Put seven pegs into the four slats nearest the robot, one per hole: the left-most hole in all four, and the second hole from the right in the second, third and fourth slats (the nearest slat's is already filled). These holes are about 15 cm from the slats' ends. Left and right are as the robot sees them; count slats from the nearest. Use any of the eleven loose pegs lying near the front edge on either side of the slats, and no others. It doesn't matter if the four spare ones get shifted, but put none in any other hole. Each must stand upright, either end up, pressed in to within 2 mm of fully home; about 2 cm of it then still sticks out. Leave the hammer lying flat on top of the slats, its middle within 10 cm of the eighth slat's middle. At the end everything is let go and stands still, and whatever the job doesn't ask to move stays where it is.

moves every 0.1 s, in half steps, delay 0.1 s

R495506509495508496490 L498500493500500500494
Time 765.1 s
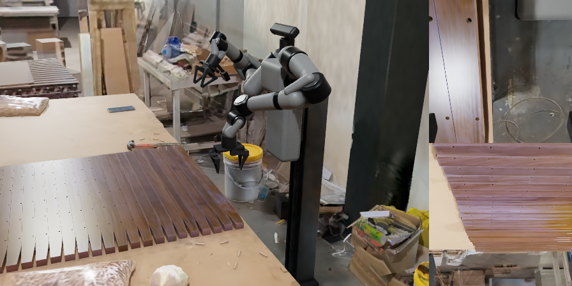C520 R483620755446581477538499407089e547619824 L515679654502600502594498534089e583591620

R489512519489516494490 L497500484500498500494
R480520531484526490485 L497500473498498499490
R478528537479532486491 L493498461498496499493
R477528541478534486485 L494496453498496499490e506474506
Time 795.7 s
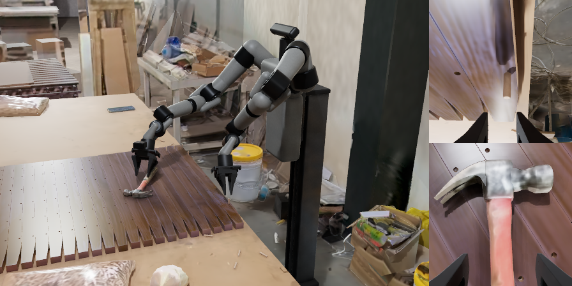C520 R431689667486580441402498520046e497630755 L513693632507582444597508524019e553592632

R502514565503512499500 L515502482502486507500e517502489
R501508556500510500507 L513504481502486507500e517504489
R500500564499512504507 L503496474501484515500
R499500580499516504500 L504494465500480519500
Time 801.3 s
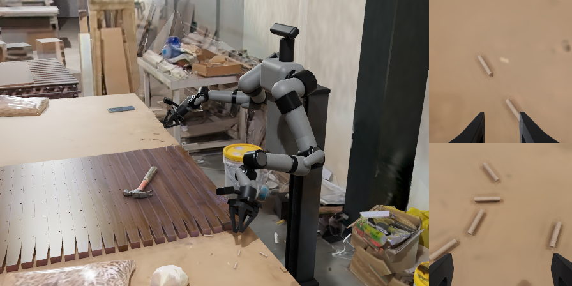C520 R436691835423563490483495598065e555650813 L519691561475566430432540562024e587664651

R491502537498522506500 L498506470502472529500
R491506531496522505500 L498506471502472530500e422514551
R493512521496524505500 L494510481502472530500e416510557
R495512515496524505500 L488514491506474532500
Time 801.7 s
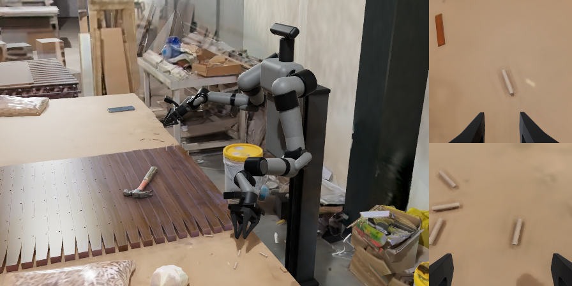C520 R435691841420560500497495600065e553652810 L520692555477562425416527548024e577667658

R492512505494522504500 L489512494504474531500
R492510505494522504500 L495508490502472530500
R491510501494520504500 L492512497503476527500e426484539
R494512500496520505500 L489510500503480522500e425478537
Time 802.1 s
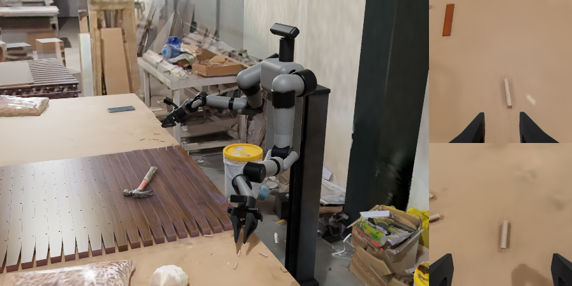C520 R433693843419557512514498599065e551656806 L520694552481558421404507528024e563666665

R496512501497512503500 L485508501503490516500
R494510500 L485510501504498508500
R492506504 L498510493
R489504500 L501510492e475488504
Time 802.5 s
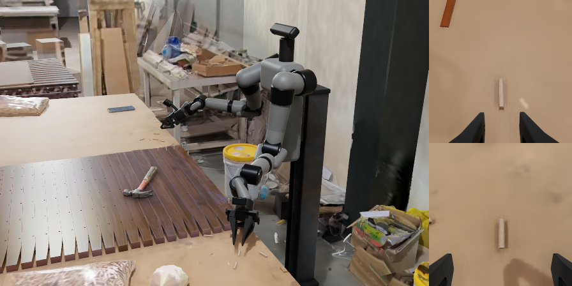C520 R432696843420557515519500598065e549658804 L518696553481558421403501524024e556664669

R493502502 L498502493e476488506
L492498499
L490500503
L492502504
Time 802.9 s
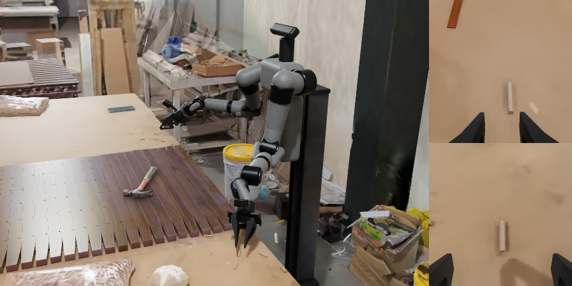C520 R432697843419557516519500598065e549658803 L520696551482557420403502523024e553662669

L492502504
L492502504
L493502502
L496500501
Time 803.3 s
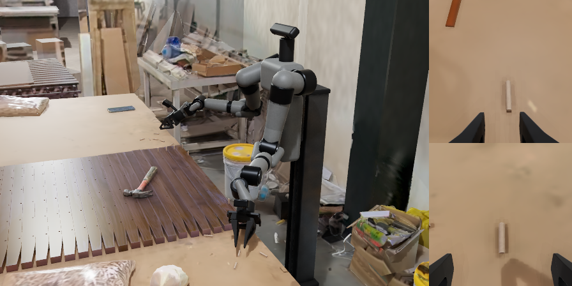C520 R432696843419557516519500598065e548658803 L520696551482558420403502523024e553662669

hold
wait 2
R494508500500500500491 L496508494
R487514502500500500491 L494514487
R480522503500500500484 L495522479
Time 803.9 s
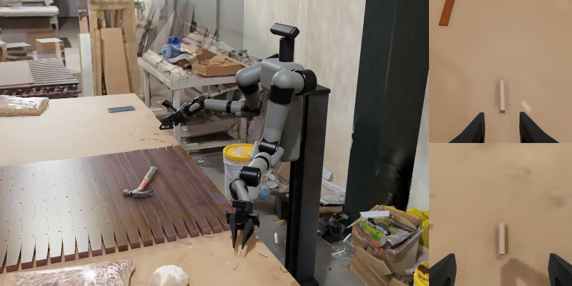C520 R430699843419557516519500598056e547658803 L517699551480558421403500524024e553661667

R475520506500500500490 L498518470
R478514503500498500495 L503512474e483480483
R480506501499498502490 L509508476e481482487
R482508502500500500490 L502508484
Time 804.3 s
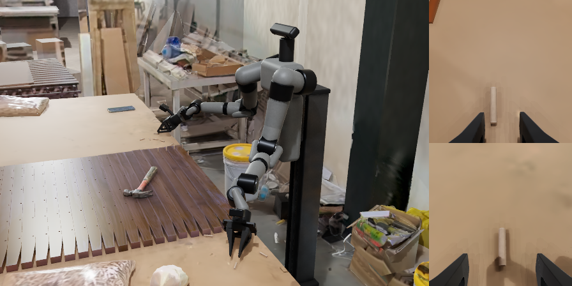C520 R427703844420557516520500598042e543657803 L516702547480558421403500524024e551659664

R489510500500500500495 L496510492
R491504501502498501490 L506508489
R493506502500500500490 L507504486
R494506500 L506502489e491490497
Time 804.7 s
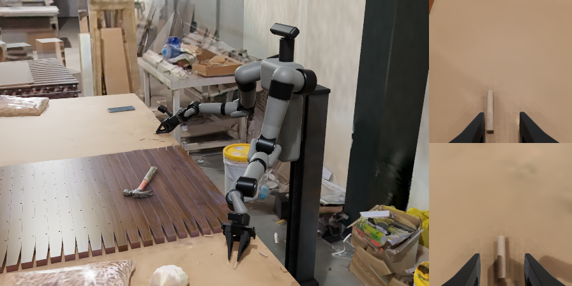C520 R425705845420557517520500598026e540656802 L514705546480558421403500525024e549657662

R494502500 L509502493e487490500
R496504499 L509502493
R499508497 L504510501
R501506498 L508510501
